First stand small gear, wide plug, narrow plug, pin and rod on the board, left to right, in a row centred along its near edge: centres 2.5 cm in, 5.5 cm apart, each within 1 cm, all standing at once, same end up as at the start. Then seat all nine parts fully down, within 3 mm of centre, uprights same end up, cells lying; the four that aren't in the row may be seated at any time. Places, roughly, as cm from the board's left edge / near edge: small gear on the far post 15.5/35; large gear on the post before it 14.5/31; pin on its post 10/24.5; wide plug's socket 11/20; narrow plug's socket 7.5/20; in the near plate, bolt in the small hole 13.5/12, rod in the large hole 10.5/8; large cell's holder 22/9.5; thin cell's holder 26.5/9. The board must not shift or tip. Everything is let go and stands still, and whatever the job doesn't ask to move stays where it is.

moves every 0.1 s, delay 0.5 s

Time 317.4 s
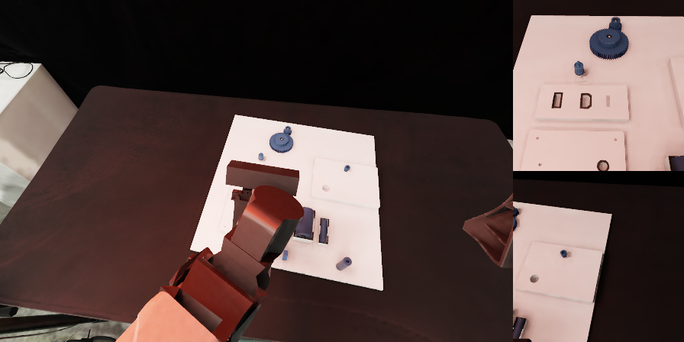C558 R567581275503565576600505492026 L505612300515559580598503480009

L505486549499500498492
L506486549499500499492
L507486536
L506496525501502498492
L504506516500503499492
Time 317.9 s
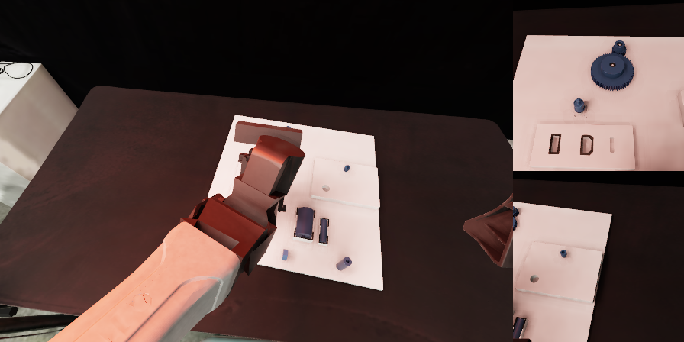C558 R567581275503565576600505492026 L506609315514561578598503481009

L503506512
L501507508499502499492
L500503505500501499492
L500501504500501499492
L499505503
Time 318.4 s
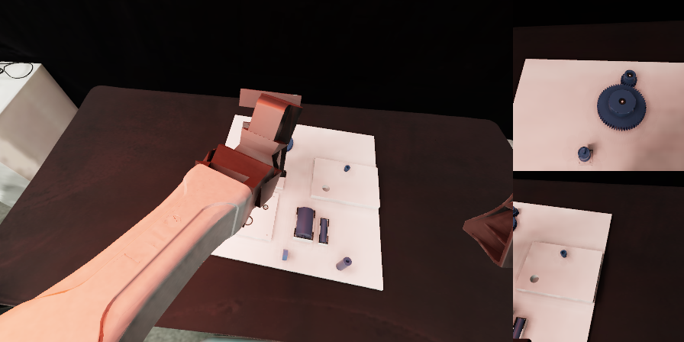C558 R567581275503565576600505492026 L507610328513563577598503481009

L498508501499501500492
L497511500
L496514498496501501492
L496515497496500501492
L496514498496500501492
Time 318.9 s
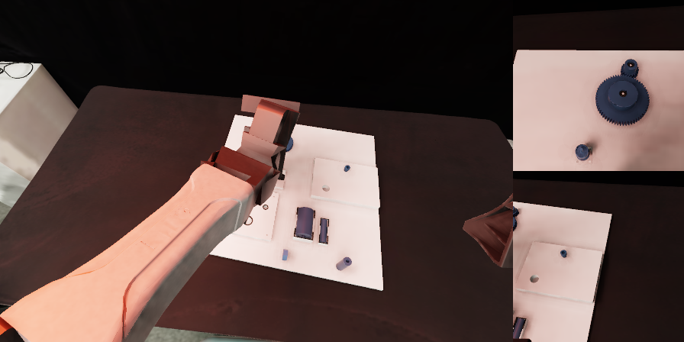C558 R567581275503565576600505492026 L507614328514564575598504479009

L496511498497500500492
L496509498
L497508498
L498505500
L498503500
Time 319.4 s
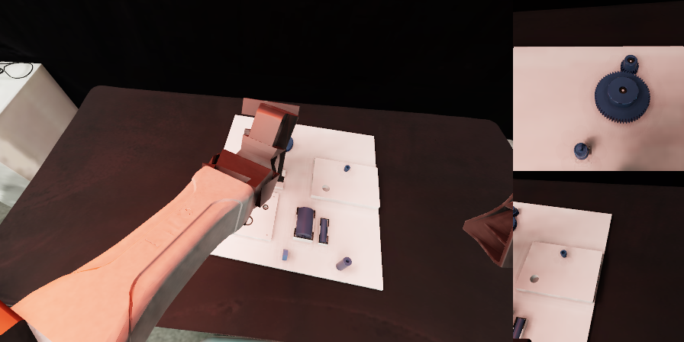C558 R567581275503565576600505492026 L507616328514565575598504478009

L498504500
L498504500
L498504500
L498503501
L498503501
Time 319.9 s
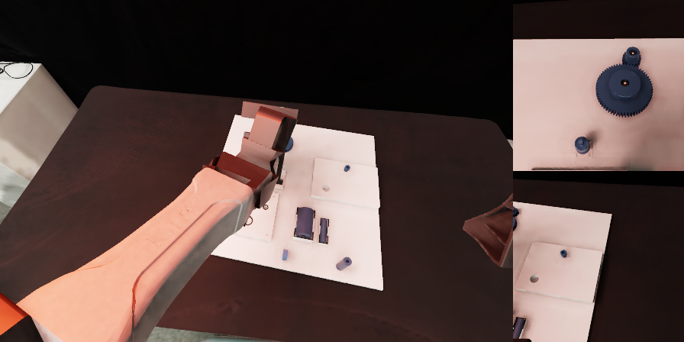C558 R567581275503565576600505492026 L507618327514566574598504478009

L498503500
L499503500
L499503500
L499503500
L499503500
L499503500
L499503500
L499503500
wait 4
L500502501
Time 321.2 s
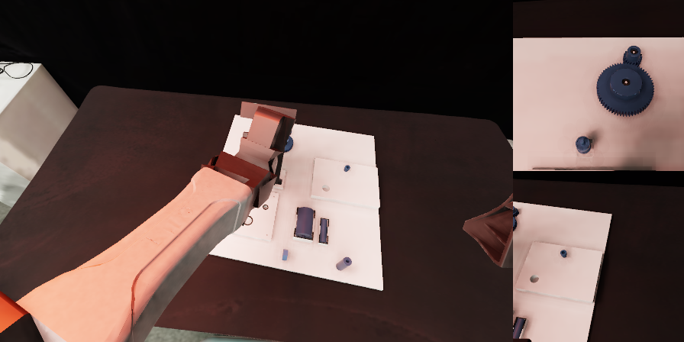C558 R567581275503565576600505492026 L506618328514567573598504478009

L500504503
L500507503
L500508502500500501492
L500504502
L500504501500500501492
L500505501
L500507500499500501492
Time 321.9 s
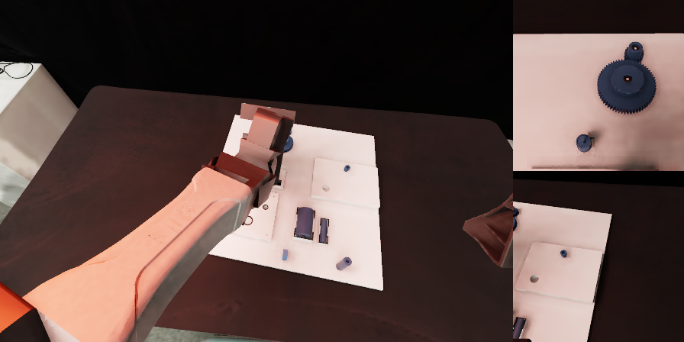C558 R567581275503565576600505492026 L506621328513568572598504478009

L500510500
L499512499498500501492
L500500500500500500492
hold
hold
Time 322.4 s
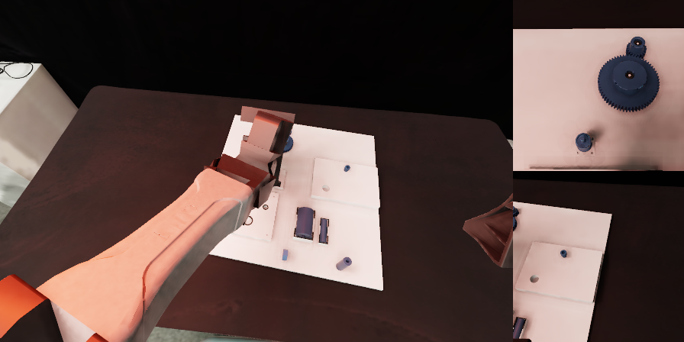C558 R567581275503565576600505492026 L506622328513568572598504478009

hold
L498506499499500501492
L497511498497500501492
L496511498
L495511499
L495511499498499502492
L494511499498499502492
L494511500
L495511501
L495511502499499501492
L496511503
L496512503
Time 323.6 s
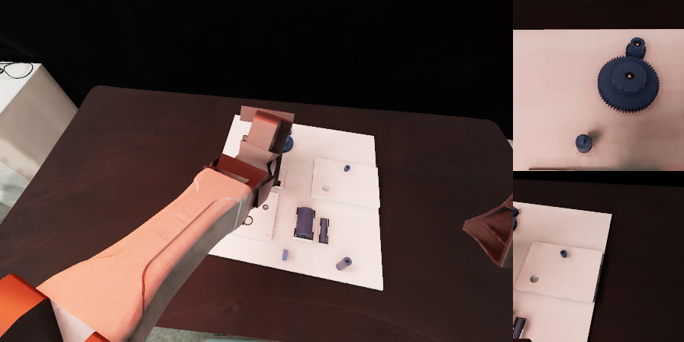C558 R567581275503565576600505492026 L506622328514567572597503478009

L497512503499499501492
L497515502
L497517501
L497516498497499502492
L497515498497499502491
L497515498497499502491
L497518497497499503491
L496521496496499503491
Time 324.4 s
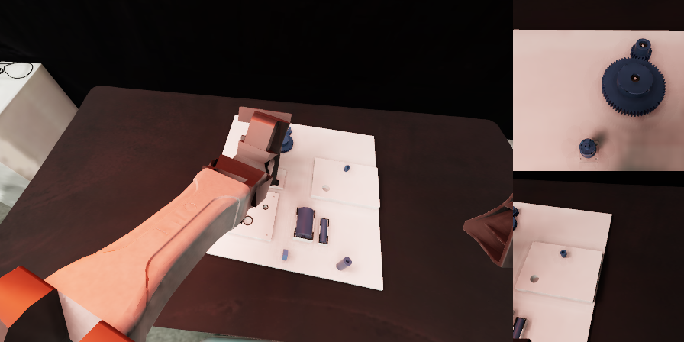C558 R567581275503565576600505492026 L505624329514567573598503478009

L496521496496499503491
L496521496496499503491
L496521496496500503491
L496521496496500503491
L496521496496499503491
L496521496496499503491
L496521496496499503491
L496521496496499503491
L496521496496499503491
L498506499499500501491
L500492501502500499491
L500492501501500499517
L500492501501500499517
L501483503504499498516
L502474506507499497500
L503465506508500497500
L502457505509500496500
L506442502509499496500
L509427500509499496500
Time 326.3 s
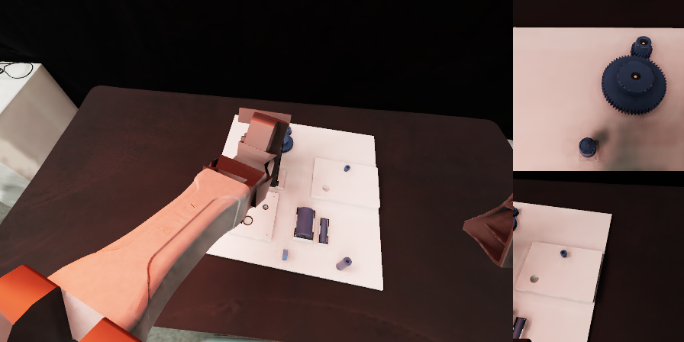C558 R567581275503565576600505492026 L505624330514567573598503479027

L509428487509499495500
L511431479512499494500
L510443474510499495500
L511459466509499496500
L510471462507498496500
